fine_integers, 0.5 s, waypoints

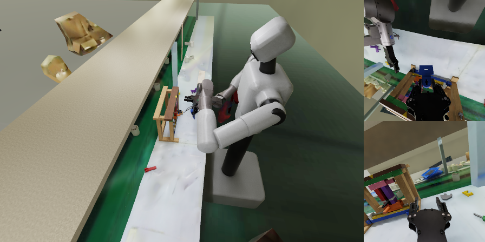R 426 -253 94, 100 4 3, 4 -94 -34, 59. L 350 -41 161, 22 -30 -93, -14 93 -33, 32. Camera 303 798 906, 10 -70 -71, -99 -15 0
42645,-25341,9409,-19921,3130,-20393,5945,35031,-4100,16054,-2669,28903,-4794,3197

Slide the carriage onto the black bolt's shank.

42642,-25329,9406,-19912,3106,-20396,5954,39911,-8389,16509,-406,26071,220,0
